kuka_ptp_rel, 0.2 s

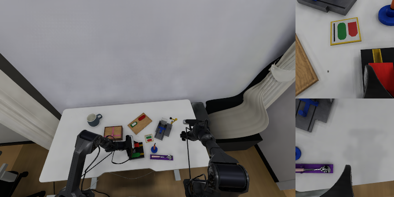R joints -10 82 -39 1 36 -3, 266 -340 232, 25 -3 -97, -10 -99 1, 72. L joints -23 144 -57 57 -45 6, 314 9 44, 17 -75 -64, -98 -9 -16, 29. Camera -44 -66 1058, 61 -4 -79, -9 -100 -2

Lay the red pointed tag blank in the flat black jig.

R: GRIP(72.8)
L: PTP_REL {A1 0.38, A2 -0.21, A3 -0.83, A4 2.85, A5 1.23, A6 -3.30}
L: GRIP(22.5)
